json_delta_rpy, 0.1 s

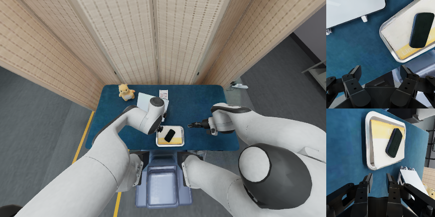R 297 -237 111, -1 75 -67, 0 67 75, 28. L 264 70 182, -21 15 -97, -55 -84 -1, 75. Camera 140 -15 884, 38 2 -93, 2 -100 -1

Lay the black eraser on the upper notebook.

{}
